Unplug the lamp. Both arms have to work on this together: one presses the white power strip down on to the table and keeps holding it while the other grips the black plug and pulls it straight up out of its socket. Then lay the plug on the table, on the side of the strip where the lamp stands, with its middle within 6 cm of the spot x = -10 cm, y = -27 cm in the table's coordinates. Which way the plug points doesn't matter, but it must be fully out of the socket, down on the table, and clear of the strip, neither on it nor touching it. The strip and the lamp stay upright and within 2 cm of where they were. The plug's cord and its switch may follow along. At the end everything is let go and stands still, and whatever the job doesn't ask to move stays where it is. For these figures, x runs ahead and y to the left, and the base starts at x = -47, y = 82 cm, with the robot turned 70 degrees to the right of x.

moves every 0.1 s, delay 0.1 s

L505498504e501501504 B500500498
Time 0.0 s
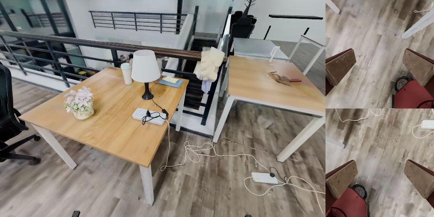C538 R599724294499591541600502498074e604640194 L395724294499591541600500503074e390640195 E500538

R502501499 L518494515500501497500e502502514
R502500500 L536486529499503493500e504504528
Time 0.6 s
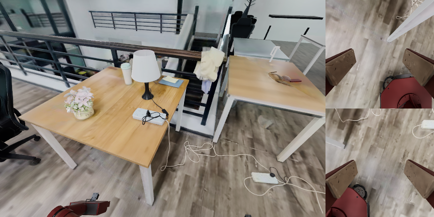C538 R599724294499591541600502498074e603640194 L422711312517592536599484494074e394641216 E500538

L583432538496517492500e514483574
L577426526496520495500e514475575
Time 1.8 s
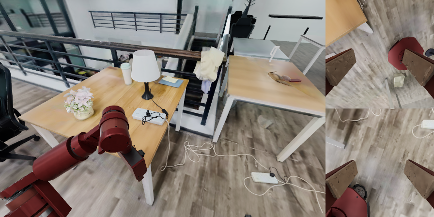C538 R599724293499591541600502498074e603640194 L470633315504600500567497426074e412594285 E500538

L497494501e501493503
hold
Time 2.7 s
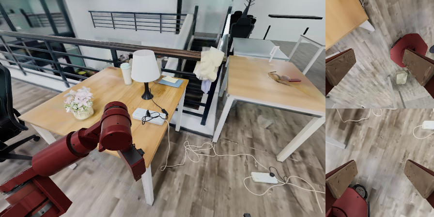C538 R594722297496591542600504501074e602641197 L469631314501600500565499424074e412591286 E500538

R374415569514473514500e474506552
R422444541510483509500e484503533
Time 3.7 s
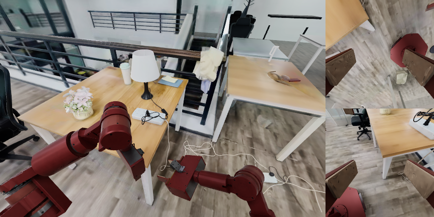C539 R498637319430557542553502585074e581637239 L468631315500600499565499424074e412591286 E500538

R497497499
hold
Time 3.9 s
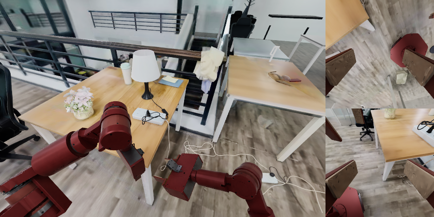C539 R496635318429557541550501586074e580636241 L468631315500600500565499424074e412591286 E500538

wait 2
B504497502
B508494505
B511490506
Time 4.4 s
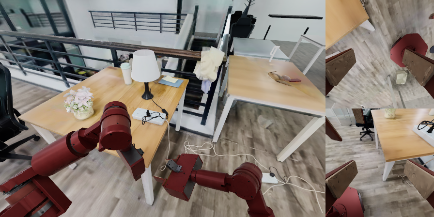C539 R495635318429557541550501586074e580636241 L468631315500600500565499424074e412591286 E500538

B514488506
B514487508
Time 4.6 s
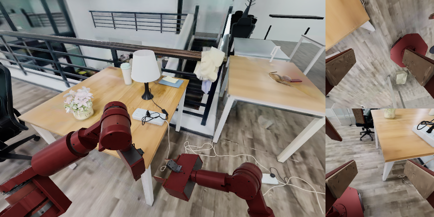C539 R495635318429557541550501586074e580636240 L468631315500600499565499424074e412591286 E500538

B514487508
B514487508
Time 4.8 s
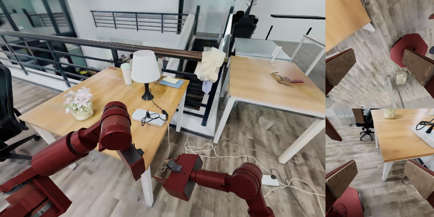C539 R495635318429557541550501586074e580636240 L468631315500600500565499424074e412591286 E500538

B514487508
B515487508
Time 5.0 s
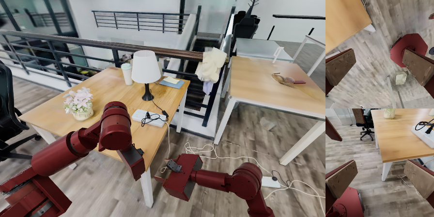C539 R495635318429557541550501586074e580636240 L468631315500600499565499424074e412591286 E500538

B515487508
B515487509
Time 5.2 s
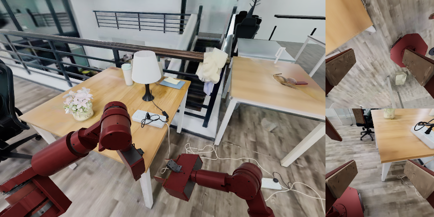C539 R495635318429557541550501586074e580636240 L468631315500600499565499424074e412591286 E500538

B515487509
B514487509
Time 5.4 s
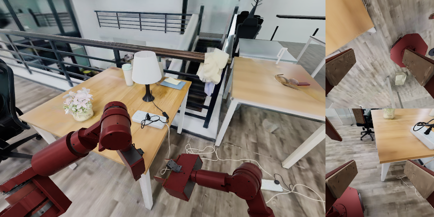C539 R495635318429557541550501586074e580636240 L468631315500600499565499424074e412591286 E500538

B514487509
B514487508
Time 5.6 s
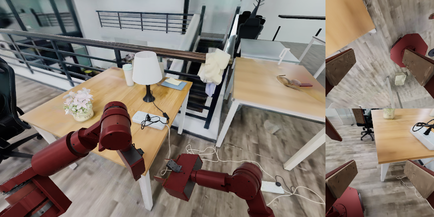C539 R495635318429557541550501586074e580636240 L468631315500600499565499424074e412591286 E500538

B514487508
B514487508
